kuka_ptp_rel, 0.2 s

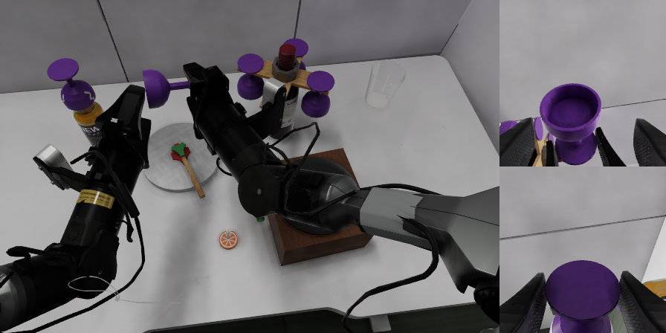R joints 51 108 -67 47 -35 60, 414 41 271, 91 40 -11, -15 6 -99, 49. L joints -41 85 -31 -28 -59 -62, 364 119 285, 95 -30 6, -10 -12 99, 69. Camera 17 1 694, 51 -5 -86, -10 -99 0

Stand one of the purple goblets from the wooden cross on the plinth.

R: PTP_REL {A1 0.06, A2 -0.01, A3 0.16, A4 -0.19, A5 -0.27, A6 0.26}
R: GRIP(39.2)
L: GRIP(70.2)
